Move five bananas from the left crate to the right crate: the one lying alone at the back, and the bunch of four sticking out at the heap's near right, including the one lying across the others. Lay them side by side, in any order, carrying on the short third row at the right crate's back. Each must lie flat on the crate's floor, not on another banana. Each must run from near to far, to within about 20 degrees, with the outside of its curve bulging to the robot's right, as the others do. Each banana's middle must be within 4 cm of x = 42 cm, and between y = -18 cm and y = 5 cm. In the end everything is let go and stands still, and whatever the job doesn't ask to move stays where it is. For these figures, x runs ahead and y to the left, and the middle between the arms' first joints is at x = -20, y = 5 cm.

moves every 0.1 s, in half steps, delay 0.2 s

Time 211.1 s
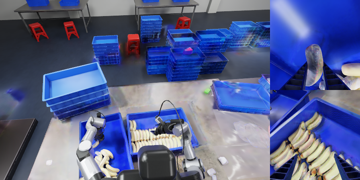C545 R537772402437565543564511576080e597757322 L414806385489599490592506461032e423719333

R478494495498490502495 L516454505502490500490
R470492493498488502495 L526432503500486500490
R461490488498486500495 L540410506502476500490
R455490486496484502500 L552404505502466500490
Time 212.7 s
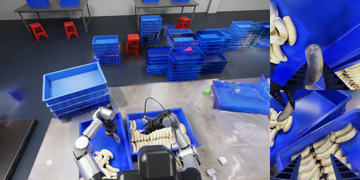C545 R509766394427567511531518593062e588745338 L457776384509599488544507590032e423705335

R455490486496484502500 L575492520502436498490
R459490486496486502500e483476519 L563494517500446498490
R471492489498490502500e495478514 L543496512500462500490
R486496497500494500500 L526498507502478500490
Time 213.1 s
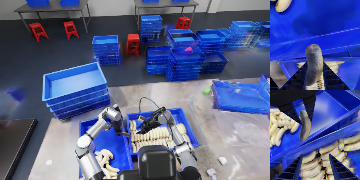C545 R500764391425567501520521596058e582741342 L473774388514599494492507599032e426705337

R494498500 L512498505502490500490
R496498498 L504500502
R496498498
R496498498
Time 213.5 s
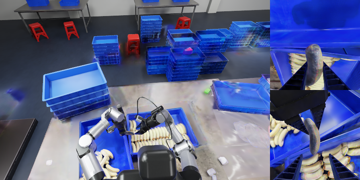C545 R498763391425567498517522596058e581738344 L478774390516599497477507597032e428705338

R496498498
R494498496
R496498498
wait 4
R490506498
R482512499502502502500
R470524499502504504500
R462532496502504504500
R460536496502504504494
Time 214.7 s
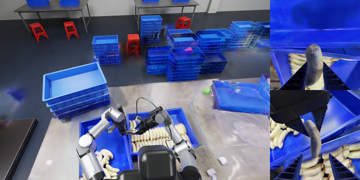C545 R495765391424565499517521596058e580740344 L478774390515599497477507597032e428705338

R462534498502504504494
R474524497500502502478
R486516497500500500481
R496508502500500498470
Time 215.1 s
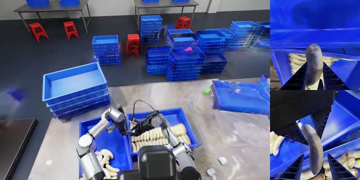C545 R487771390422563502518520596048e577744341 L478774390515599497477507597032e428705338

R498506500498500498479
R498504496498500500484
R500502496500500500484
R500502496500500500484
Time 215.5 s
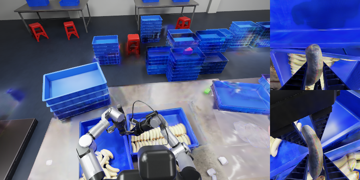C545 R486772391423563502519520596031e575744341 L478774390515599497477507597032e428705338

L500498500500500500514
L500498500500500500506
R504502498 L488494501500500500516
R508500502e516494503 L476492499500500500511
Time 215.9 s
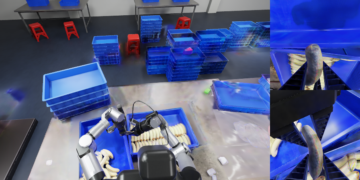C545 R486772390423563502519520596031e576744341 L478774390515599497477507597037e428705338

R528500505e530496499 L456488492498502500509
R548504510502504498490 L445486483498506500500
R559508525500522500490 L434492457498516500500
R566512539500536500490 L431496431496528498500
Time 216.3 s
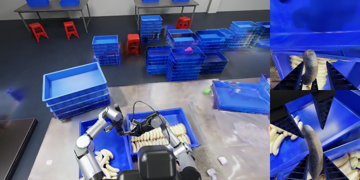C545 R488772389422563501518520596031e579744341 L472772390516599497479507597051e424704335

R559518561500554498490 L433506403492540496500
R546520572498568498490 L440510385492546494500
R536518572500570500490 L444514381492546496500
R531520568500570500490 L448512387494544496500
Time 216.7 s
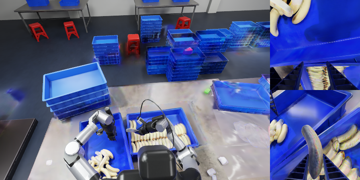C545 R500776399427564525548522585031e585749335 L458771375517598491502509600051e412702325

R525522565500572500490 L448514387492546496500
R527524569500574500490 L446518385492546496500
R519538561498568500490 L449534393494538496500
R515552555496564498490 L455548404494532496500
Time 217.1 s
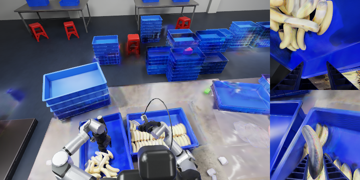C545 R507781415452565559586522546031e581754331 L447773352516597481536512593051e401699311

R506556540498548498490 L466556422494524498500
R499554528498534500490e467486514 L475558441494514500500
R501540518498522500490e491482520 L484544459496508500500
R507522516502512496490 L487532471496506502500
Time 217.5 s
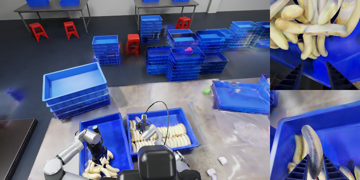C545 R509791424480566572597523506031e567756330 L439782335514596477555512583051e396697300

R511510513502508496490 L493516484
R504502506e504494508 L498508490
R498494504e508494508 L500504494
R508496506 L500504494
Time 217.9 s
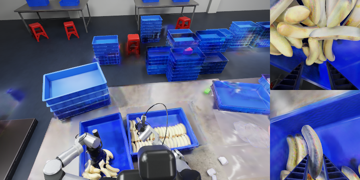C545 R509797426487567573597523497031e565755332 L437787331513596475557514581051e396697298

R510498506 L498504494
R510496506 L498502494
R508496506 L500502496
R504498504
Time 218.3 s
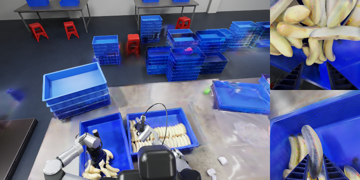C545 R509796426487567573597522498031e566754333 L437787331513596475558514581051e396697298

hold
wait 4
R500506504 L500508496
R498512510502498500490 L502518494
R495526514 L509536488
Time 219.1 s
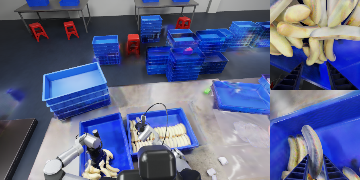C545 R510796427487566574597522497031e566753333 L437788331512596474558514580051e396698298

R493536516500496500490e507484516 L513550483
R490540509e507482516 L515554479498500498500
R498538510 L513554481
R498540502 L509542486
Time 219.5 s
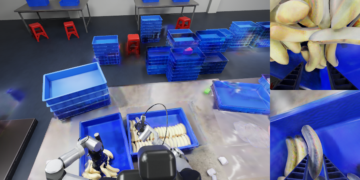C545 R509801430485566574597523499030e566752335 L438796328512596474558514580051e396701299

R494536498 L504532490
R494524498500498500514e504494506 L502518496500500498473
R496516498e508492508 L500508498500500498473
R500508498500498498508 L500502502502500500474
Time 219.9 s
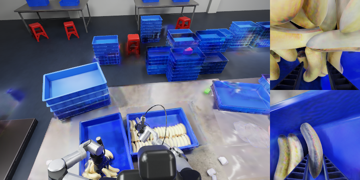C545 R509808431485566574597523499032e565751335 L440804325513596473558514580046e396705300

R498506496 L500500502500500500483
R500504498 L500500502500500500483
R500504498 L500500502500500500483
R498502496
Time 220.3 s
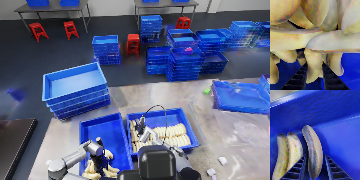C545 R508809431485565574597522500042e566750336 L440805325513595474558514580031e396705300

R498502496
hold
hold
hold
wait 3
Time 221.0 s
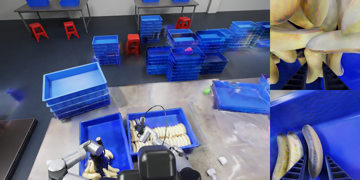C545 R508810431485566574597522500042e566750336 L440805325513595473558514580031e396705300

R502492500 L502492502
R504482500 L506482502
R508458500502496500500 L514458507502498500490
R510438498502494502500 L517438515502496500490
R511412489502480502505e567474519 L522416537502490500490
R507392480500466500505e583464522 L527404553502484500490
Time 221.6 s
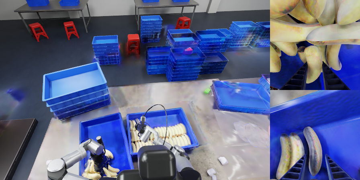C545 R510804430484566573598522502042e570749337 L442799326514595474557514581031e396703300

R498390468504452500507 L536416580504474500490
R484398455504442502500 L541436592502468500490
R485424443502440500500 L553456605502462498490
R477436441502440502500 L559468611502456498490
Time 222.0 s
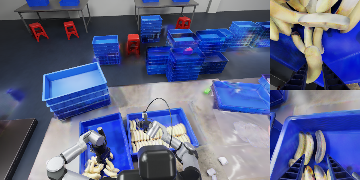C545 R510785423463567565593522530049e585743340 L448783338517596476544515589031e398700305

R473448435502438502500 L563474611502456500490
R473452433504440502500 L564478613502456500490e551530571
R472452429502438500500 L566484617502456500490e561530571
R472452425502434500500 L570484622500456498490
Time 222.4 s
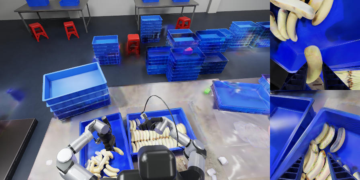C545 R505774409437566541569523569050e596735341 L461777360523596483513514598031e406704319

R477458441502444502505e477488515 L559486605502462498490
R482468453500456500505e471492515 L546492586502468500490
R480474465500470502500 L529494558500478500490
R485480481500482502500 L520494537500488498490
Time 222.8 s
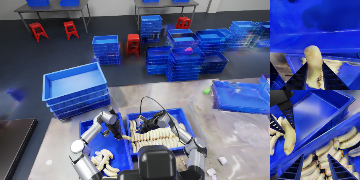C545 R501767394426567510532522592053e596731344 L474775383527596491484513598031e419708332

R491490490500490500500 L505498518500494500490
R490494498 L502498506
R492496500
R494498498
